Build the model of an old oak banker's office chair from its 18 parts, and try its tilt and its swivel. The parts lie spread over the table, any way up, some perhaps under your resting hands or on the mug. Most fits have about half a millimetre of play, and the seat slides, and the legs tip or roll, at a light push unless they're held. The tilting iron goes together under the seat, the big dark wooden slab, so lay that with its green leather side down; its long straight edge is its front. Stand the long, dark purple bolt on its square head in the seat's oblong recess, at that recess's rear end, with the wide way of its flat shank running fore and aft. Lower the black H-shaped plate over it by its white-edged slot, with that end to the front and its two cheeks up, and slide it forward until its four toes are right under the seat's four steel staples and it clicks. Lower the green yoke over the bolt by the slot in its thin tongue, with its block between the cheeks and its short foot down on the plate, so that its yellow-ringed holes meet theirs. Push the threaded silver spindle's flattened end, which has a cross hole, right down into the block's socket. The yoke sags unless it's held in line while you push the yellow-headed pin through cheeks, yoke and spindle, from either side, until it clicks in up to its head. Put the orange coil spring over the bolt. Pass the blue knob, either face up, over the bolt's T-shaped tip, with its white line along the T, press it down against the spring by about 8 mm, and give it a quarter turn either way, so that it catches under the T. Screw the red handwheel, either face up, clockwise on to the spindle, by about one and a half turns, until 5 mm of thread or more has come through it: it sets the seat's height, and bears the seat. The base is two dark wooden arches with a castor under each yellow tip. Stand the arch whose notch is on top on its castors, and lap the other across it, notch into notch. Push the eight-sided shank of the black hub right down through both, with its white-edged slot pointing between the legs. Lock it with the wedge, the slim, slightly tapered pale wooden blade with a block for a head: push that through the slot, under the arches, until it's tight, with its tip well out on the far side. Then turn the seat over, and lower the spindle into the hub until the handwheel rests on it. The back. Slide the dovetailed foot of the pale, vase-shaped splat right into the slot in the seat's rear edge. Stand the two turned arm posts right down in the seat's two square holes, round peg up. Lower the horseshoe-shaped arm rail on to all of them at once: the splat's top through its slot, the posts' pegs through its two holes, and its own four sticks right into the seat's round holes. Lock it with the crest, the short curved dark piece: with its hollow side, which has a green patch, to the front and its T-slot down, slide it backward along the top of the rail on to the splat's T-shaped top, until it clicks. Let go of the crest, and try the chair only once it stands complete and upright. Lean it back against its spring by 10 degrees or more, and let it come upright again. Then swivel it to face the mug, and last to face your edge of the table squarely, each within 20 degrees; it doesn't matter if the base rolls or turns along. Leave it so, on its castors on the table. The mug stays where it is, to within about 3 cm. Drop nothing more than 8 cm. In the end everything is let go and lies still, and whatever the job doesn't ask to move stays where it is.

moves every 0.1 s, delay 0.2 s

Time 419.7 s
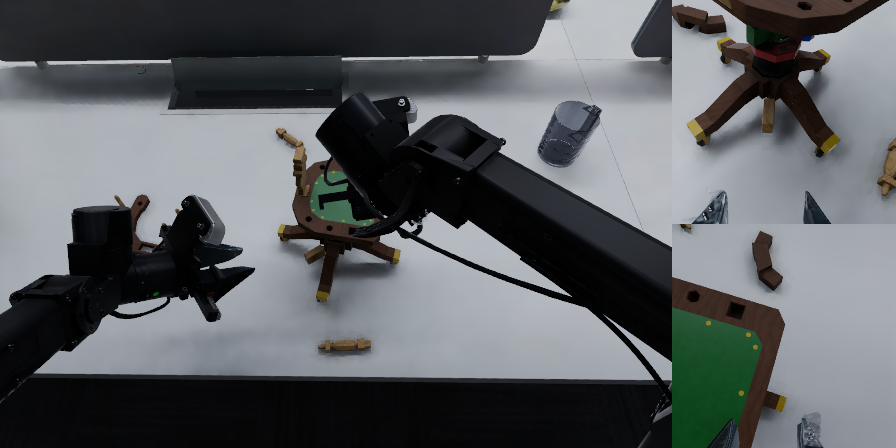C557 R516624344503583556599490510030 L466647329576552538550489414035

R525520503493481506500 L530536461501527514500
R515514502497487504500 L524529468501519509500
R510509501499491503500 L519524474500514507500
R503505501500495502500 L513518482500508504500
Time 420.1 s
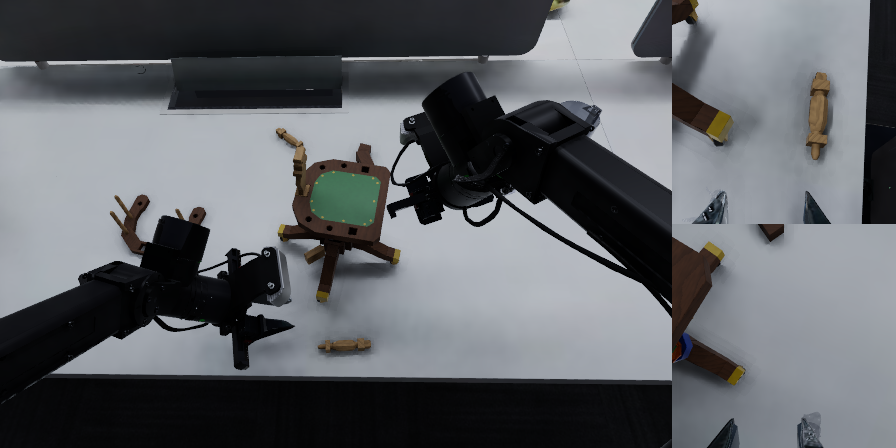C557 R530633346487591540594498534030 L480659314574566509515497401035

R499502500500497502500 L508515487499504503500
R498501501 L504509492
R498501500 L500506495
R498501500 L498505497
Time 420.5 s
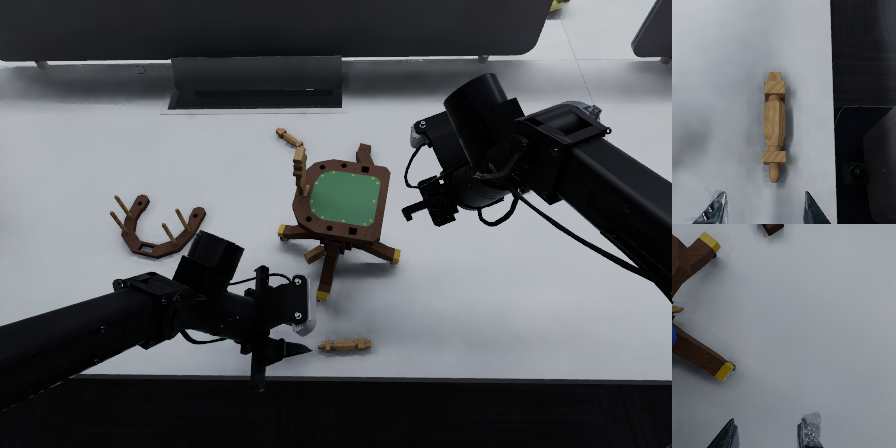C557 R533635346484591539592500538030 L485664308572569502504499400035

R498501499 L498505497
R498501499 L498505497
R498500500 L498505497
L498505497
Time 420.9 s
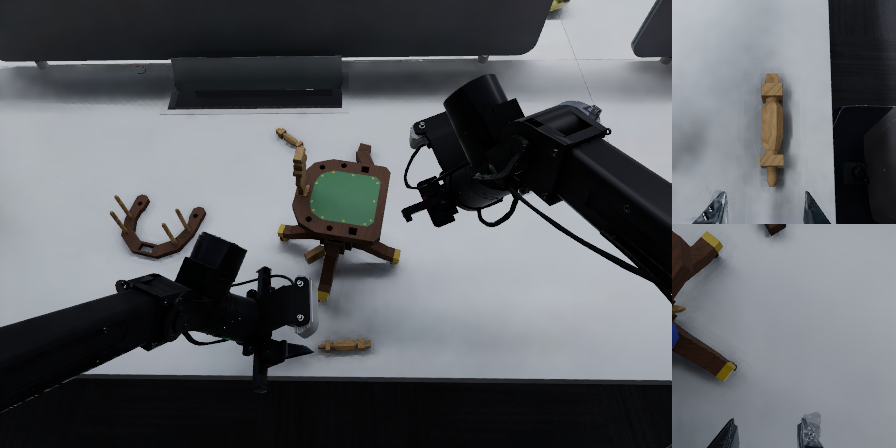C557 R533635346484591539592500539030 L486664308572569502504499400035

L497505497
L498503497
L499502498
L499502498
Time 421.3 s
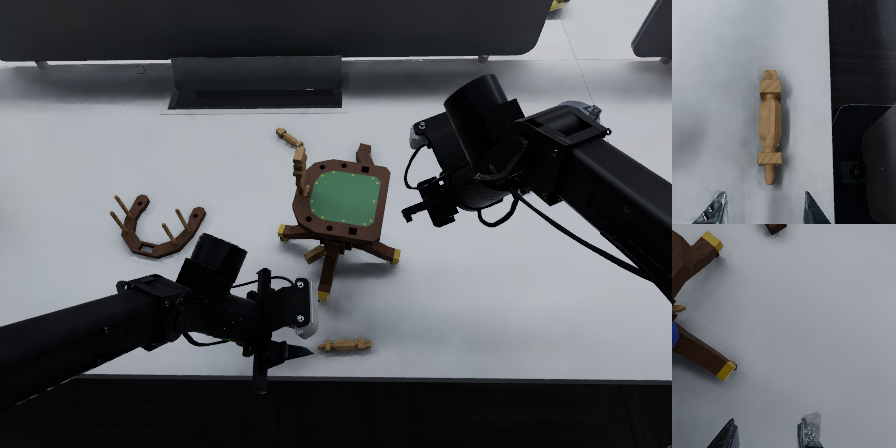C557 R532635346484591539592500539030 L486665308572570501504498400035

L499501498
L499501498
L499502498
L499501498
L499501498
L499502498
L499502498
L499501498
L505507499
L510511499
L509511499
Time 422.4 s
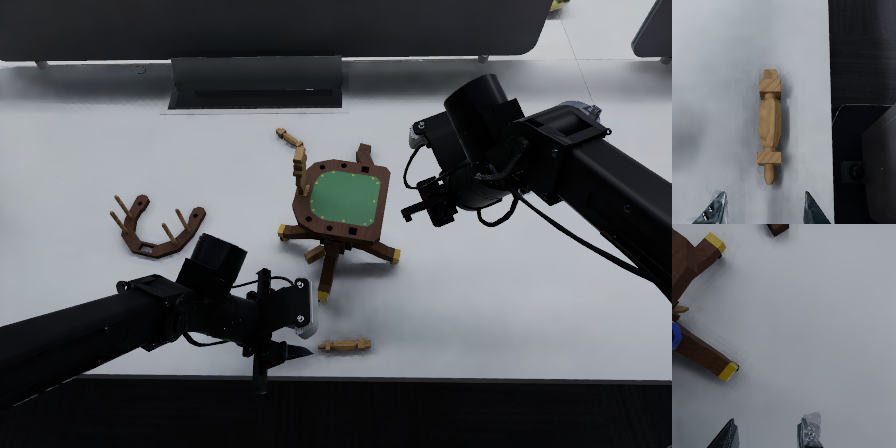C557 R532635346483590539592501539030 L486666308572570501504498400035

L507508500
L507508500
L507508500
L504506500
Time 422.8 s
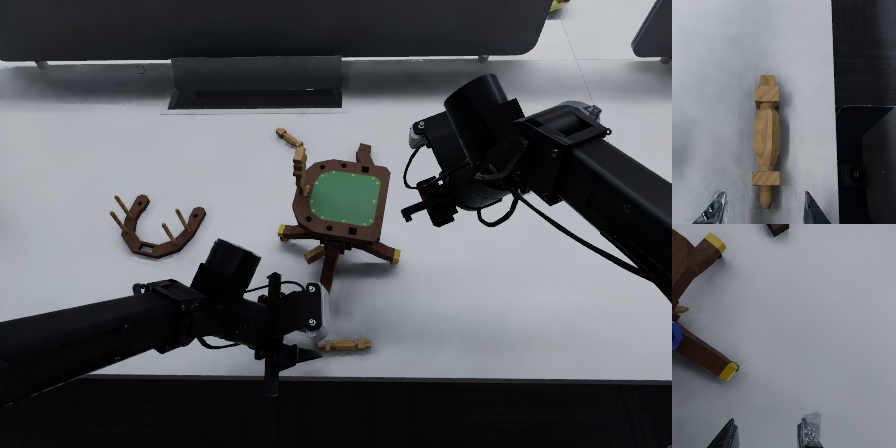C557 R532635346483590539592501539030 L489669308571570501504497400035

L504505500
L504506499
L505507499
L504506499
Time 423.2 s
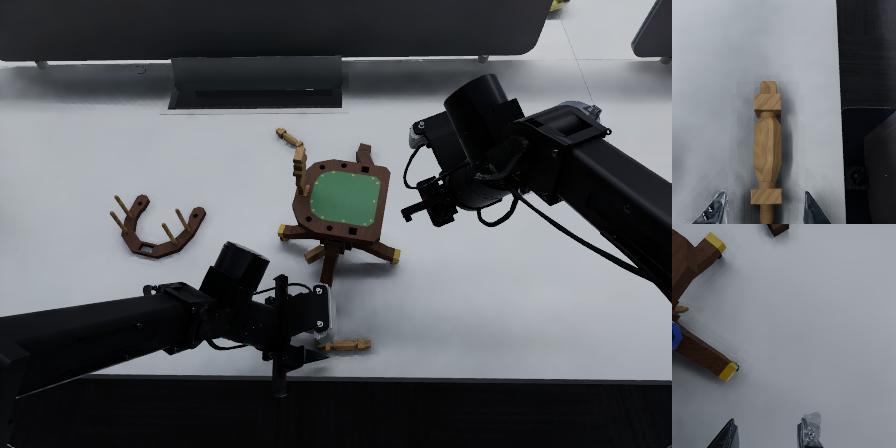C557 R532635346483590539592501539030 L491671308571570501504497400035

L502503499
hold
hold
hold
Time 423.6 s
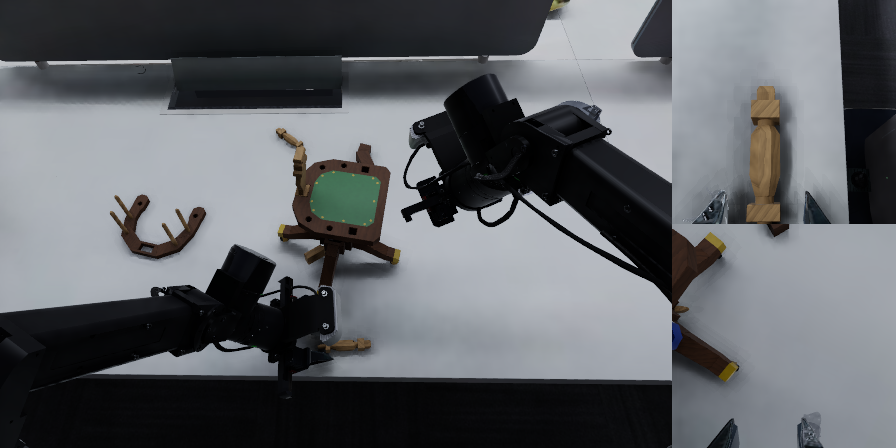C557 R532635346483590539592501539030 L493672308571570501504497400035

L500501499500500500464
L500501500500500500464
L500501500500500500478
L500501500500500500486
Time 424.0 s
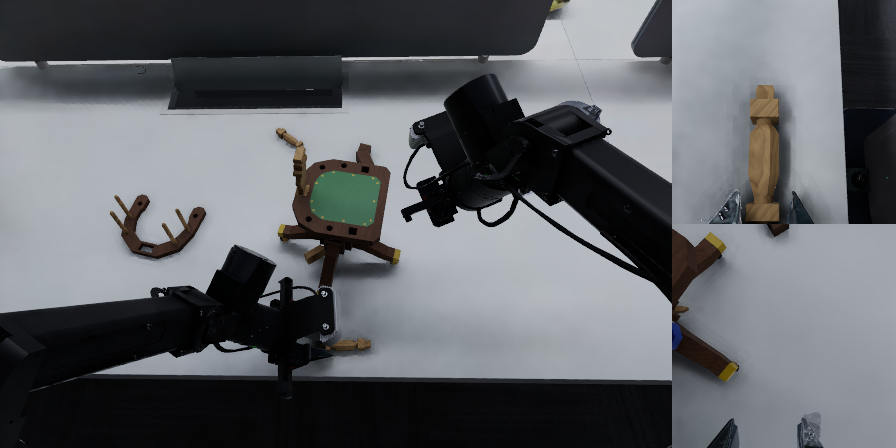C557 R532635346483590539592501539030 L493672308571570501504497400019

L500500500500500500486
L499500500500500500486
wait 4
R509506502500502500500 L500491499
R518512505500503500500 L500482499
R533522509500509500500 L498469499
R542526512501513500500 L495461499500501500490
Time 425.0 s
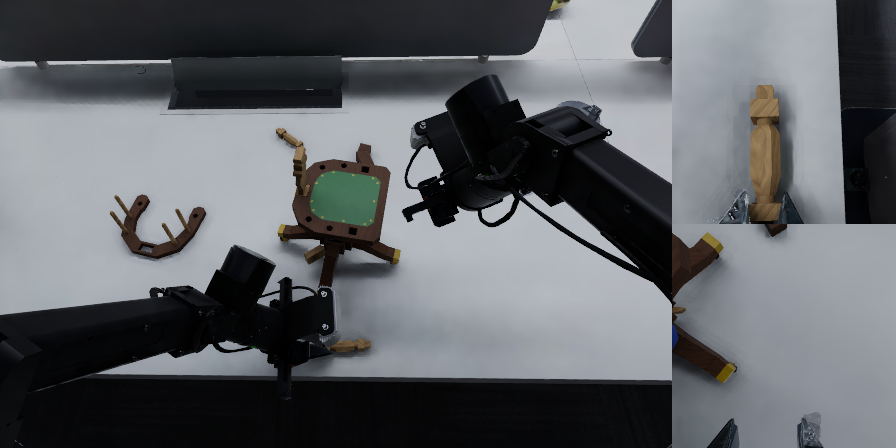C557 R534637346483591539593501538030 L492671307571570501504497400015

R541525513501514500500 L494448503509507505490
R536521512501512500500 L494439507518513509490
R525516509501508500500 L497435516529520514490
R518513505500504500500 L498438520534525518490
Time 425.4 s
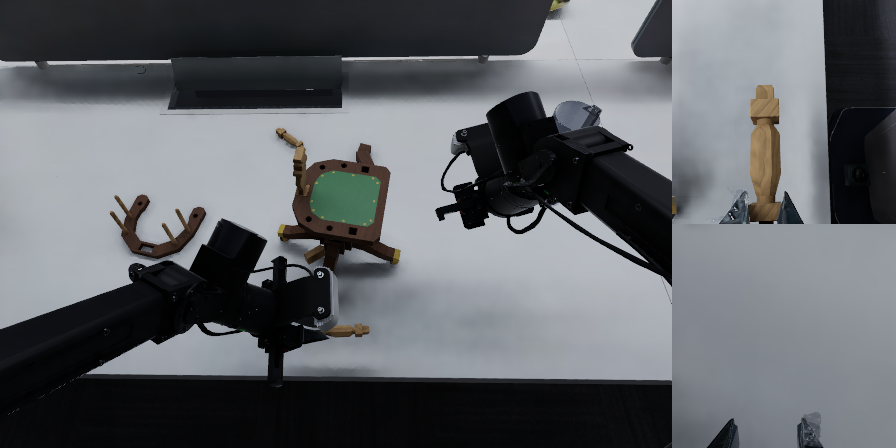C557 R548646351489591541597501524030 L491654309569572503500505400015

R509506503 L500445526538529522490
R503503501 L501451530539531525490
R500502499 L504459533539532528490
R500502499 L505461535538532529490
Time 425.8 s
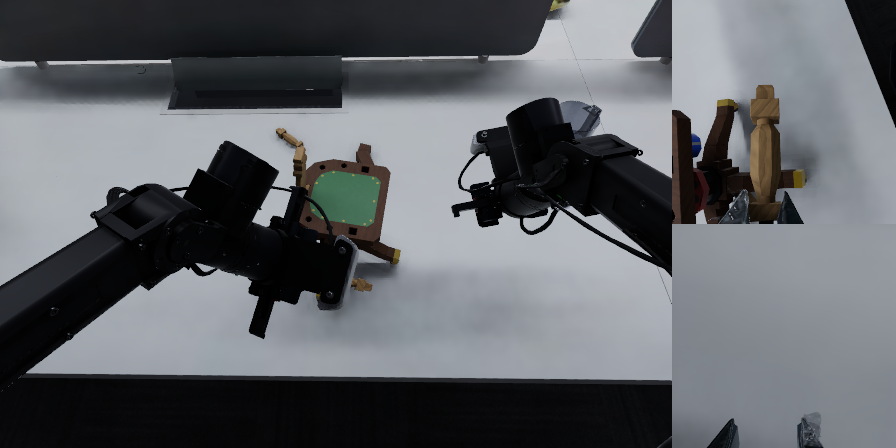C557 R554650353492590542598500518030 L493630319556581517465542416015

R500502499 L507466537537531531490
R500502499 L508469539536531533490
R500502499 L511475542535530535490
L513478545534529537490
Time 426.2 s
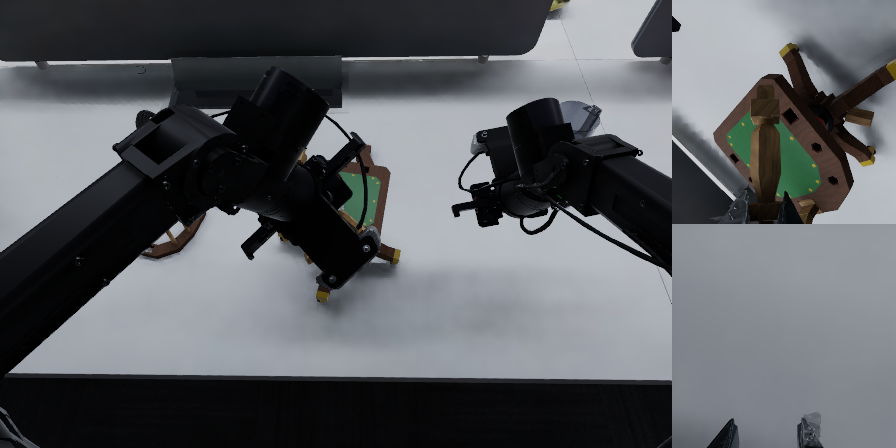C557 R554650353492590542598500518030 L496615334536585539422550463015

L516488548530526537490
L518495549527522537490
L516508540518514526490
L514514531511507515490
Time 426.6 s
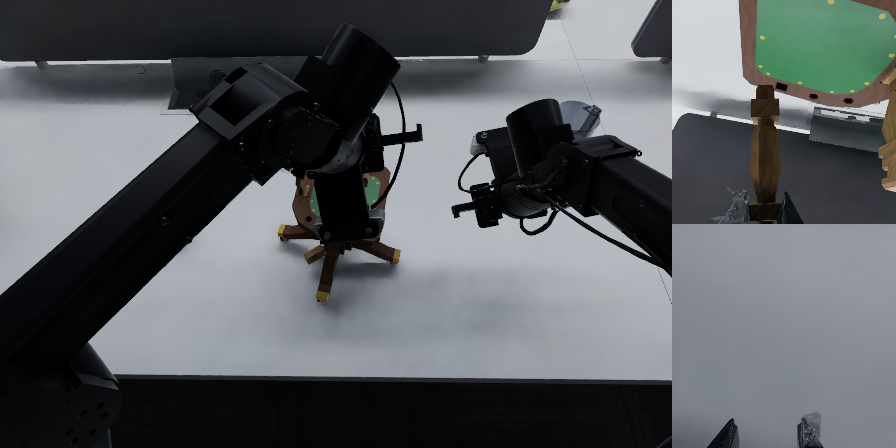C557 R554650353492590542598501518030 L503609351518578560402516509015

L510512519506503506490
L506509513504500502490
L501503507
L499500505
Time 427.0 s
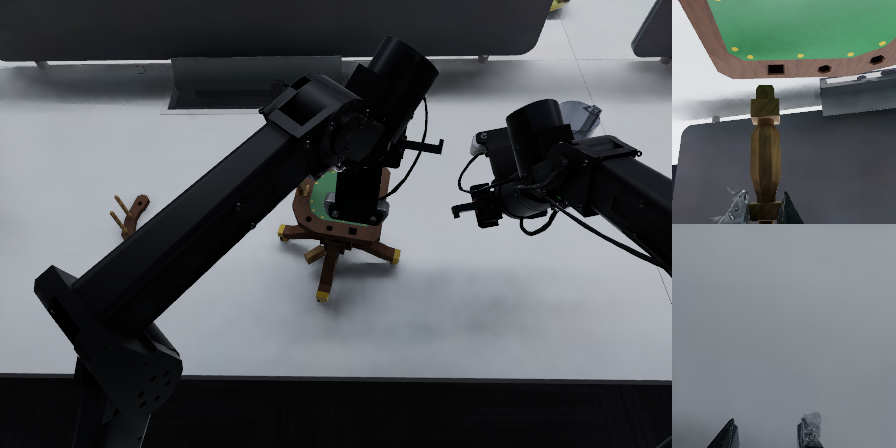C557 R554650353492591542598501518030 L508615361511574567402496521015

L498498503
L498497503
L498497502
L499498502
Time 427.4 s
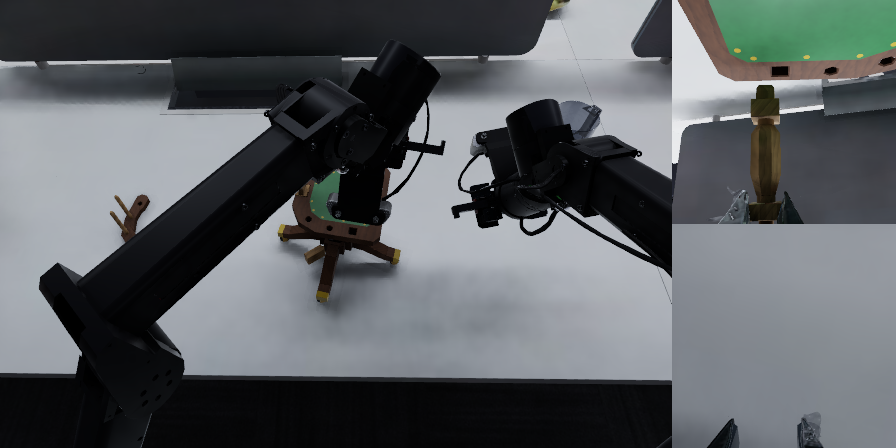C557 R554650353492591542598501518030 L509616361511573567402496520015

L499498502
L499497502
L499497502
L499498501
L498497501
L498498502
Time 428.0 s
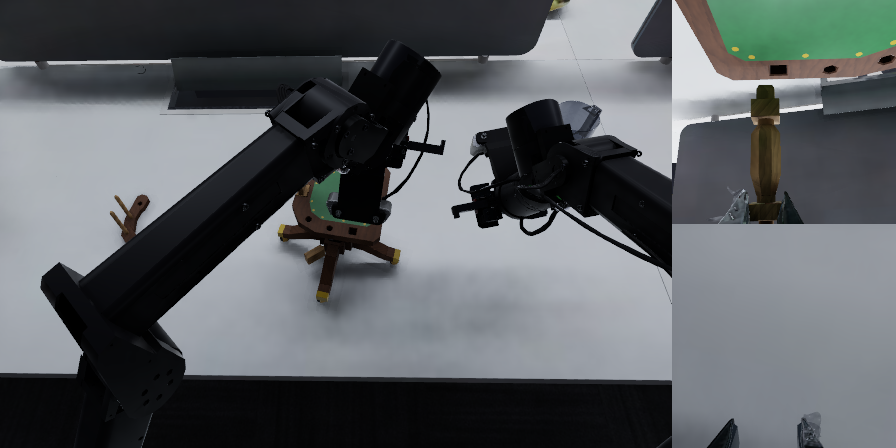C557 R554650353492591542598501518030 L509616362511573568402496520015

L498498501
L499497501
L499497501
L498496501
L498497501
L498497501
L497500502
L496502503502499499490
L496502502
L496498503503499498490
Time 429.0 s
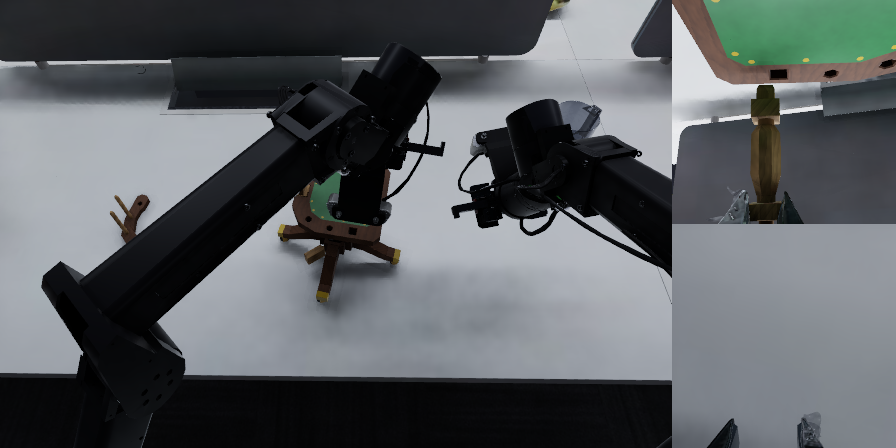C557 R554650353492591542598501518030 L509618362510573567402495520015

L496497503503499498490
L496498502
L497497502
L497497501
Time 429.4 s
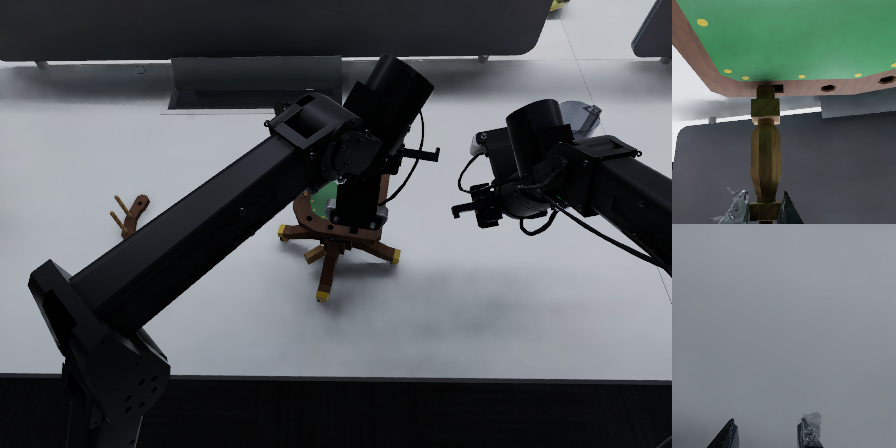C557 R554650353492591542598501518030 L508619362511572569402496520015

L498497501
L498497501
L498497501
L498497501
L497496501
L498497500
L498497501
L498497501
L498497501
L498497501
L497497501
L497496501
L497496502500498501490
L498496501
L498498501
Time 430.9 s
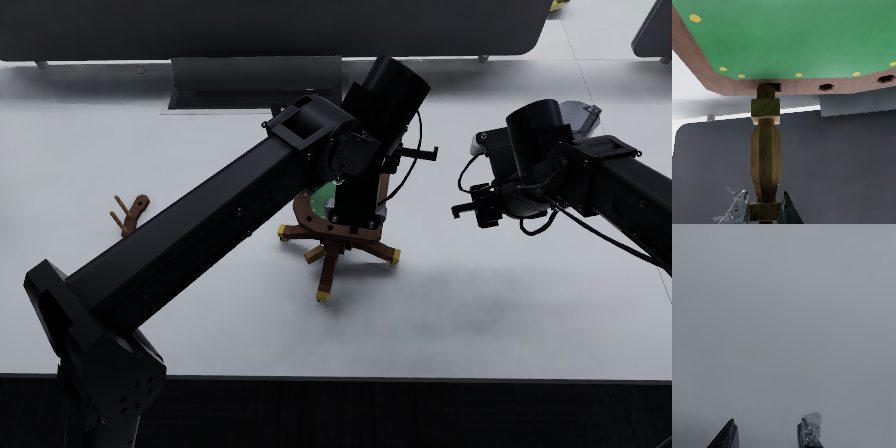C557 R554650353492591542598501518030 L507619363511572569402496519015

hold
hold
hold
hold
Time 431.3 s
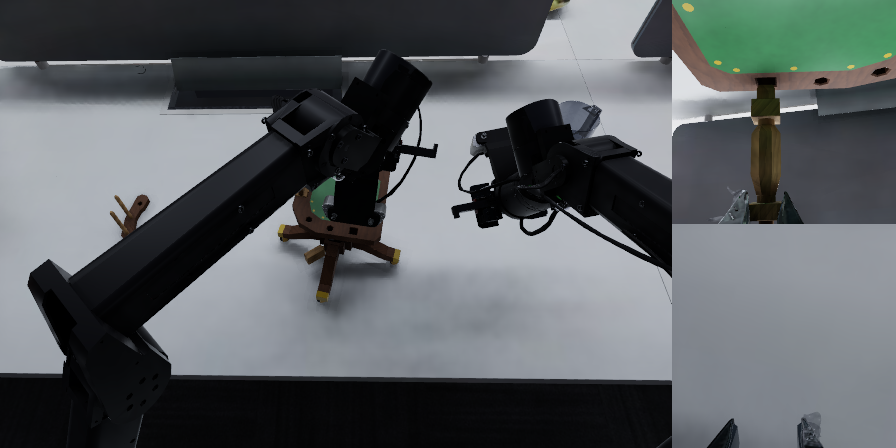C557 R554650353492591542598501518030 L507618363510572569402495519015

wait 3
L500502500
L500503500
L500505500
L500504500
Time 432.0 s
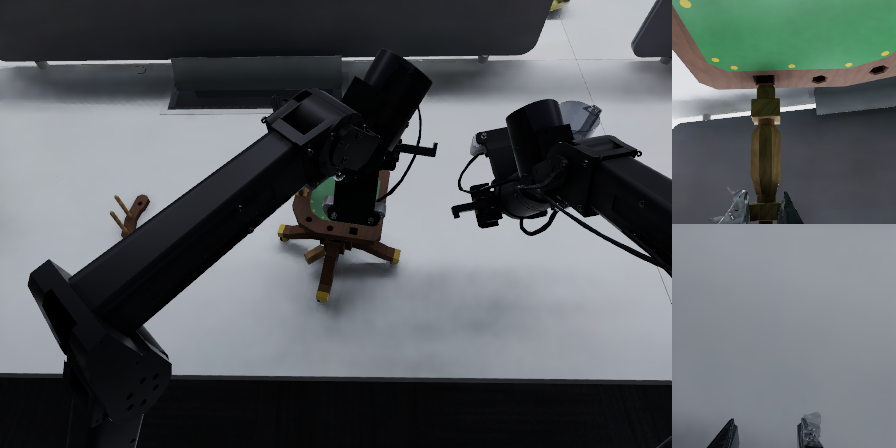C557 R554650353492591542598501518030 L507619363509572569402495518015

L500502500501500498490
L500500500
L500499500
L500500500
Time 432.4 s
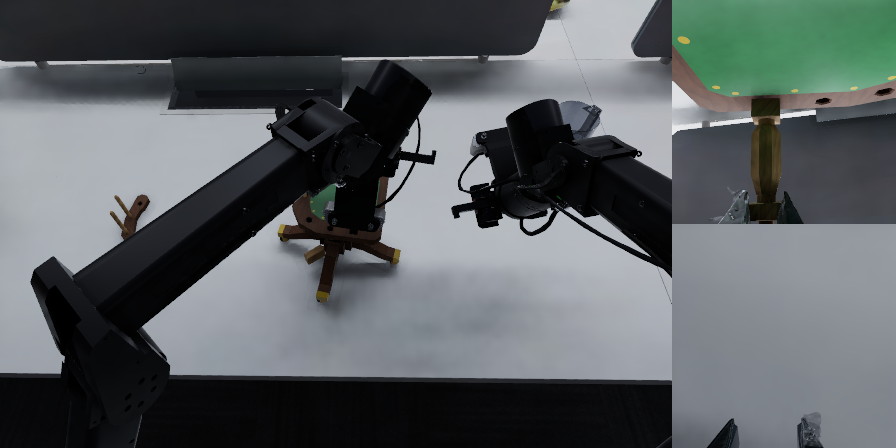C557 R554650353492591542598501518030 L507622363509572569402495518015

L500502500
L500503500
L500502500
hold
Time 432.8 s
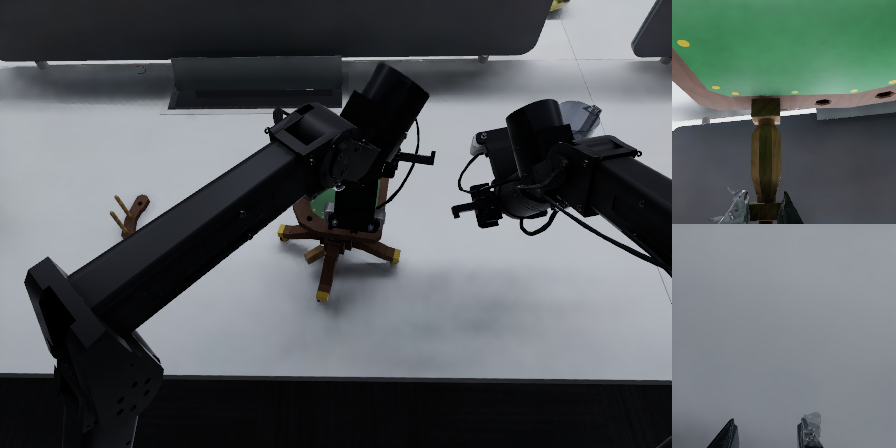C557 R554650353492591542598501518030 L507622363509571570402496518015

L500500499
L500499499
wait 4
L500500499500500500516
L500500499500500500516
L500500499500500500513
hold
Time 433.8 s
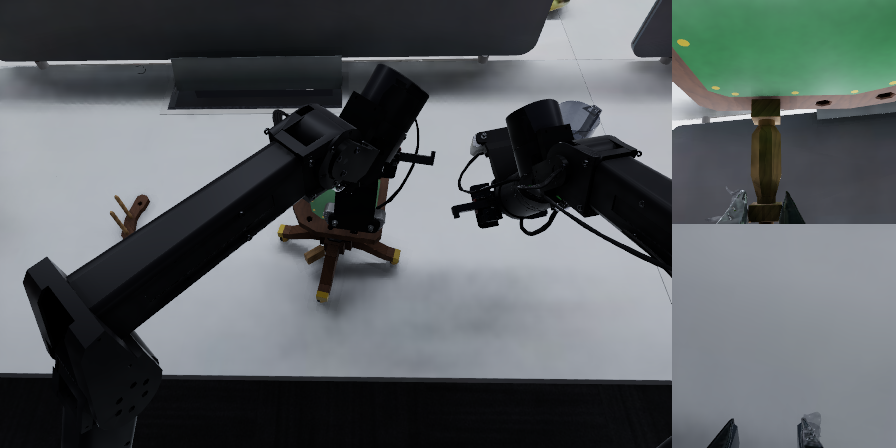C557 R554650353492591542598501518030 L507622363510571570402496518021

hold
hold
hold
L498492494
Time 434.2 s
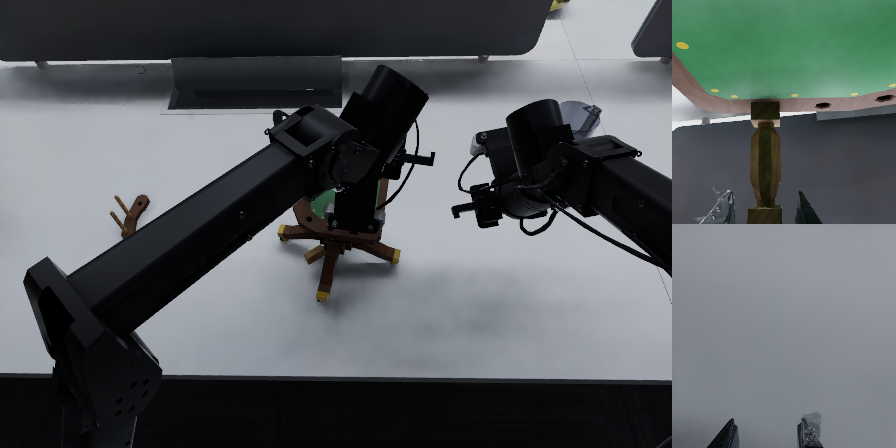C557 R554650353492591542598501518030 L507622363509571570402496517029

L497486488
L495482482500499499532
L494483479500499499532
L482486476499497497520
L471487475499495496500
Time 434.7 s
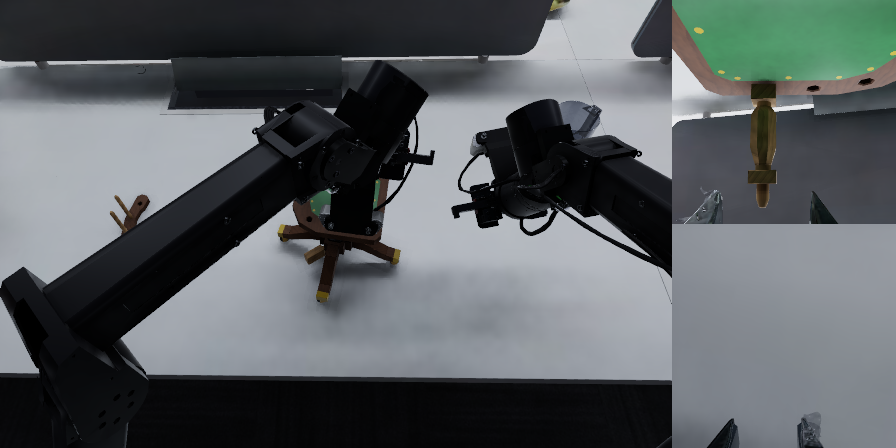C557 R554650353492591542598501518030 L505617358510571570401497517049

L464487474499492492500
L462488475499490490500
L454491474499485484500
L447492473499480479500
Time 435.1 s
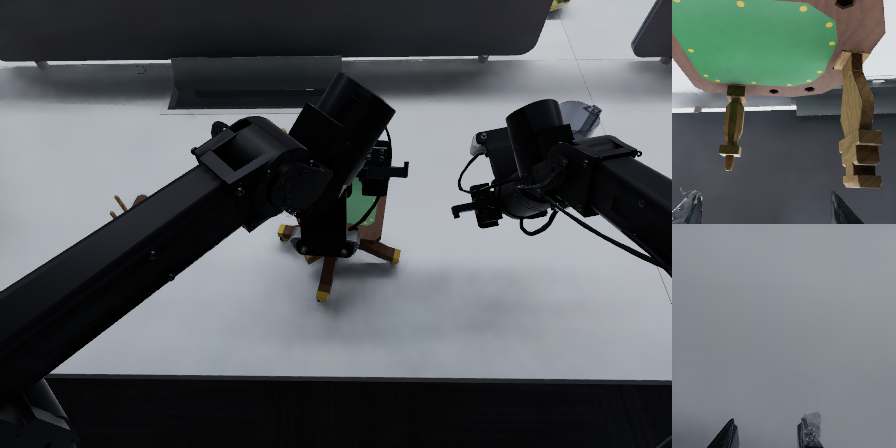C557 R554650353492591542598501518030 L494612348510571570401503510060

L441496476498474472500
L439500480498470466500
L443508490498466461500
L449512497498464458500
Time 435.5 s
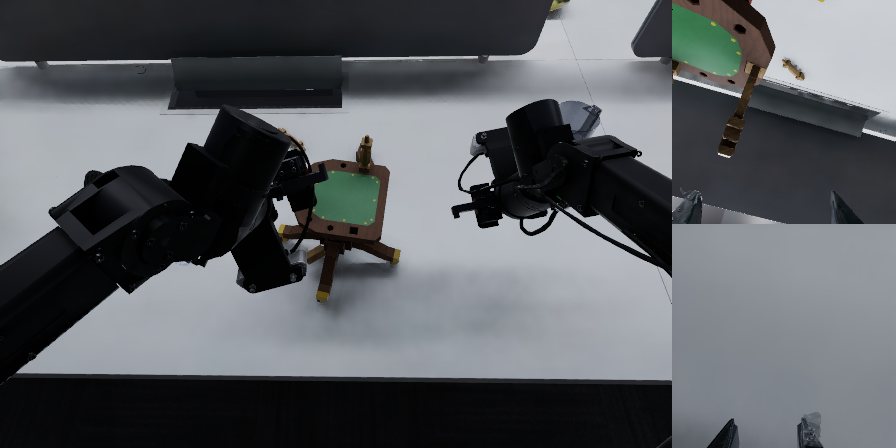C557 R554650353492591542598501518030 L472609337508569572406530482060

L460517508499463455500
L466520514499464454500
L477523524500465453500
L483525530501465453500
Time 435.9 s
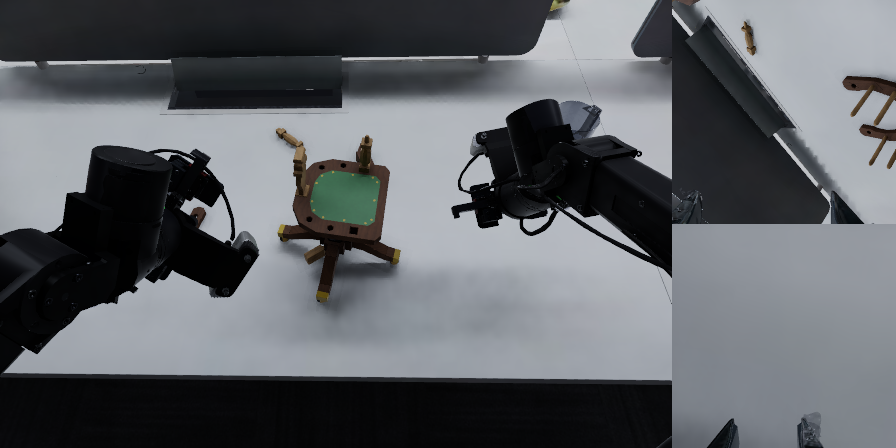C557 R554650353492591542598501518030 L451615335506565575449567446060

L493528539502465453500
L498531544502465452500
L507534551503467452500
L513535556504467452500
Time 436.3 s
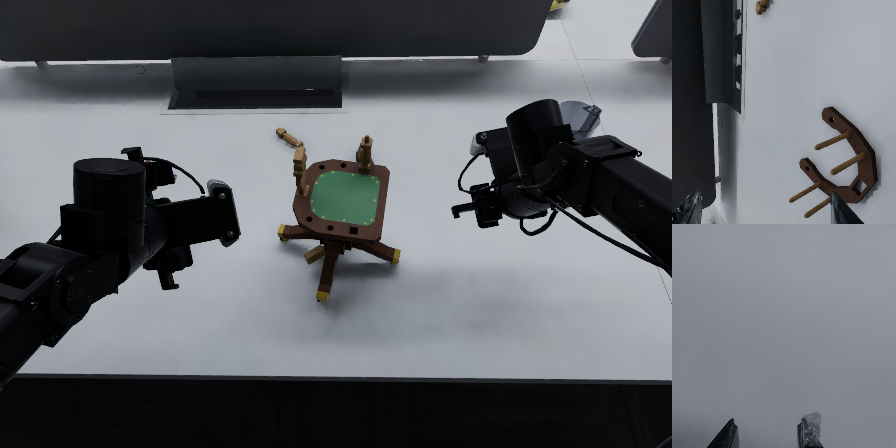C557 R554650353492591542598501518030 L443626345504561579518577439060

L520534559504471456500
L523532560505473459500
L528527560506476463500
L531526559506478466500
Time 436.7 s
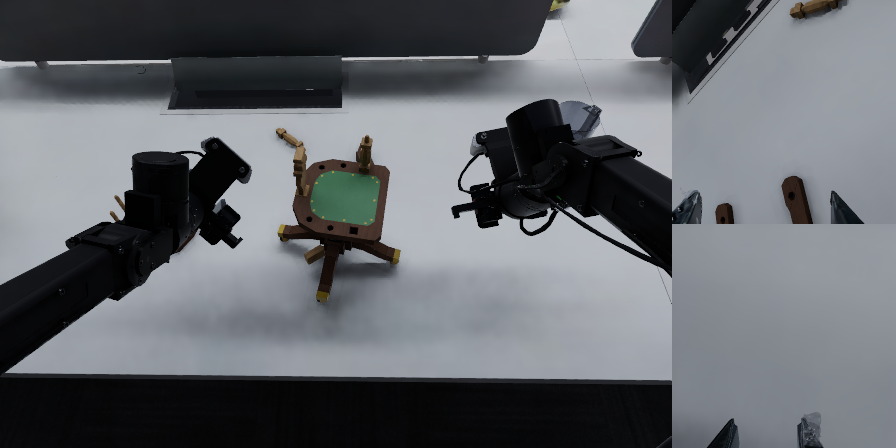C557 R554650353492591542598501518030 L446643364503558581575552460060

L534526557505481471500
L535526556504483474500
L534524550504486479500
L532523544503489482500
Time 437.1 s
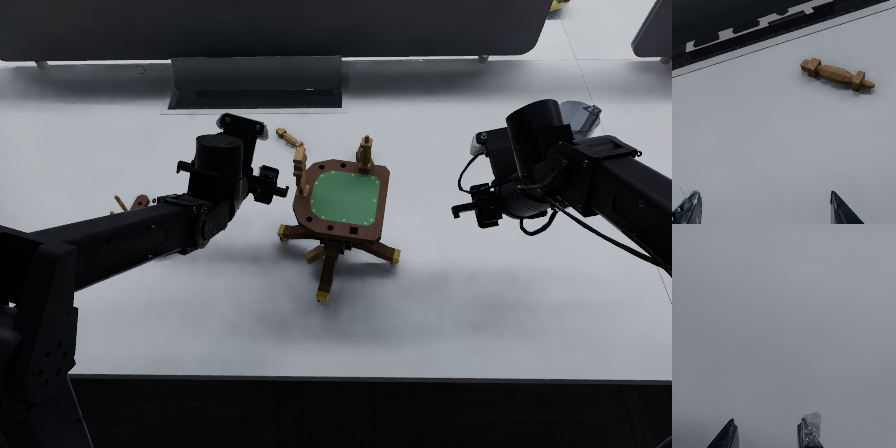C557 R554650353492591542598501518030 L457656386501553585597521486060

L526517536503492487500
L522514529502494491500
L516511520501496495500
L513509514500498496500
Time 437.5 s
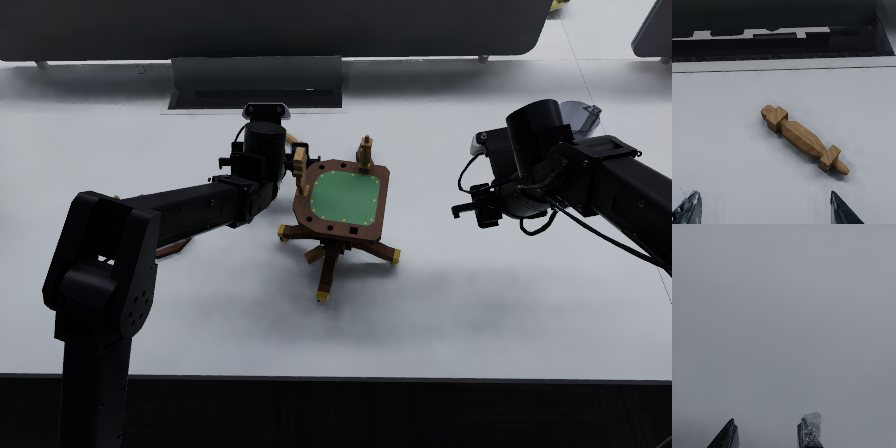C557 R554650353492591542598501518030 L468664402500550587600502499060

L507505507
L503502503
L502501502
L502501502
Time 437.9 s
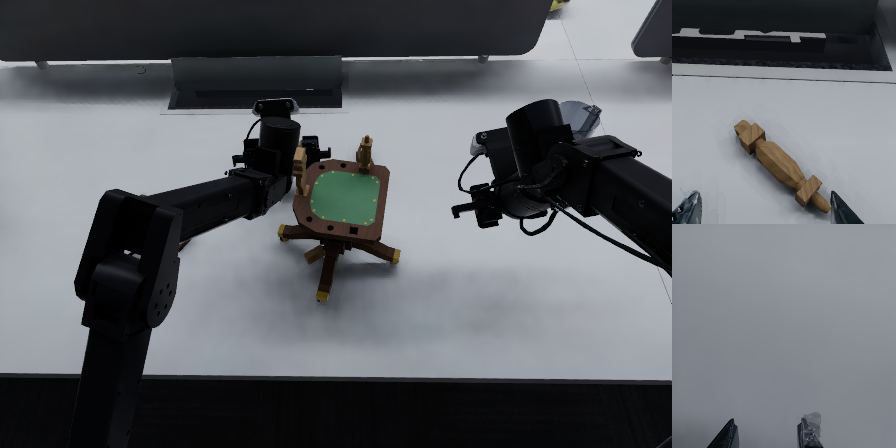C557 R554650353492591542598501518030 L471667406499550587600498502060

L502501501
L502502501
L502502501
L501502501
L502501501
L502501501
L502501501
L502501501
L501501501
L503505508
L503507513
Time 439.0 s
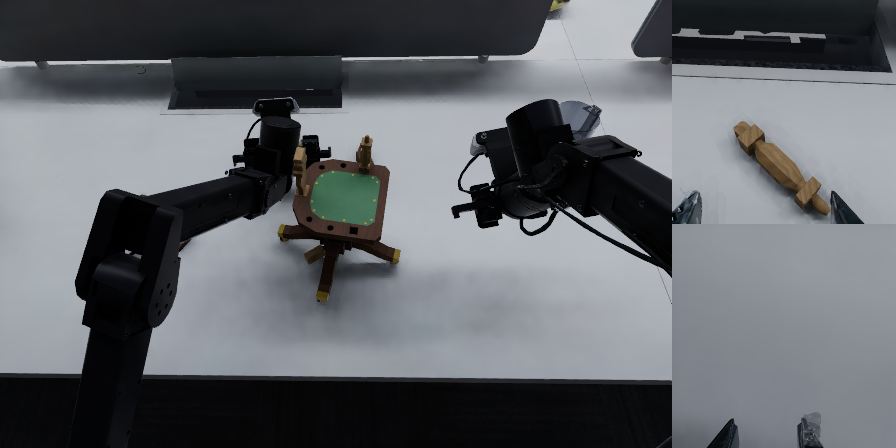C557 R554650353492591542598501518030 L471667407499550587600498502060

L502508511
L501507509
L501504509
L500504508
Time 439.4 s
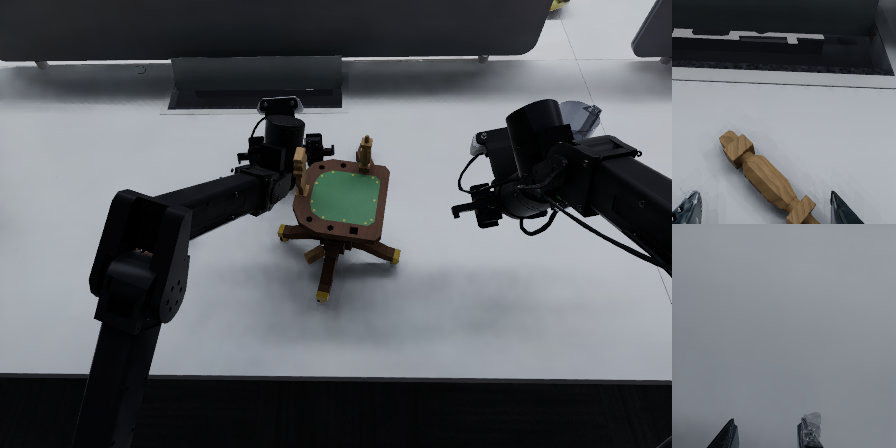C557 R554650353492591542598501518030 L473669410499549587600497502060

L500504506
L501504506
L501504507
L500505507
